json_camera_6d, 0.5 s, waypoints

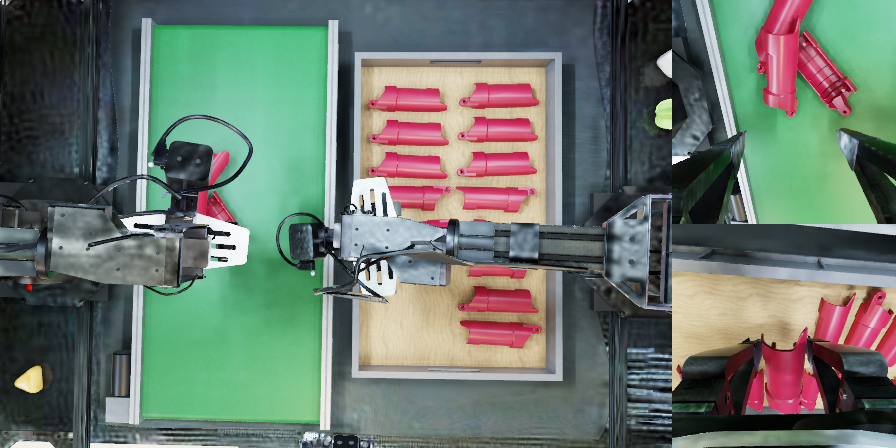R 78 18 788, 25 1 97, -7 -100 3, 37. L -195 16 719, -16 -10 98, 98 9 17, 64. Camera 885, -3 -3 -100
{"right": {"position": [0.078, 0.018, 0.788], "rotation": [-0.967, 0.074, 0.244, -0.068, -0.997, 0.032], "gripper": 0.037}, "left": {"position": [-0.195, 0.016, 0.719], "rotation": [0.109, -0.991, -0.082, 0.980, 0.094, 0.174], "gripper": 0.064}}

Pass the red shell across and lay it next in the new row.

{"right": {"position": [0.086, 0.011, 0.834], "rotation": [-0.960, -0.008, 0.278, 0.018, -0.999, 0.034], "gripper": 0.000}, "left": {"position": [-0.203, 0.015, 0.728], "rotation": [0.138, -0.986, -0.089, 0.974, 0.119, 0.195], "gripper": 0.064}}
